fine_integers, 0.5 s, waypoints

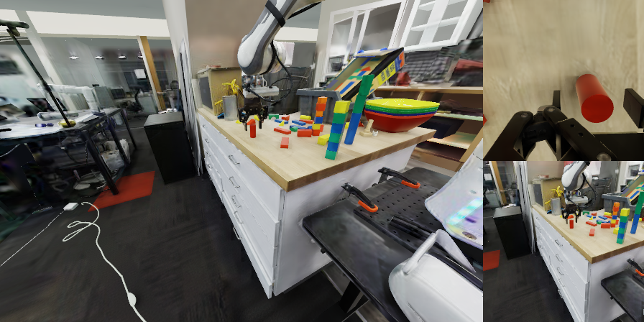R 618 207 44, 0 0 -100, 17 99 0, 66. Camera -9 538 250, 82 -34 -47, -41 -91 -6
61847,20658,4427,2649,31272,24,6646

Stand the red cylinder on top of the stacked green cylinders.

61869,20765,4541,2623,31297,56,6702
